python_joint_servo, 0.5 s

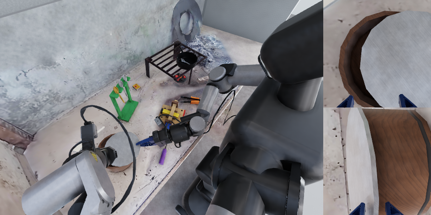R joints -70 -12 94 -94 -153 -51 -85, 348 271 85, 59 76 -28, -12 -26 -96, 18. L joints 26 95 37 -107 -75 -64 -70, 385 406 205, 44 -24 -87, -48 -87 -1, 40. Camera 106 382 750, 38 -43 -82, -74 -67 0
right.servo_j([-1.224, -0.210, 1.648, -1.644, -2.671, -0.884, -1.487])
right.gripper.move(0.018)
left.servo_j([0.456, 1.656, 0.647, -1.870, -1.305, -1.117, -1.222])
left.gripper.move(0.040)

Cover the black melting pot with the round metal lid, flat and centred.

right.servo_j([-1.173, -0.207, 1.624, -1.631, -2.583, -0.871, -1.462])
right.gripper.move(0.007)
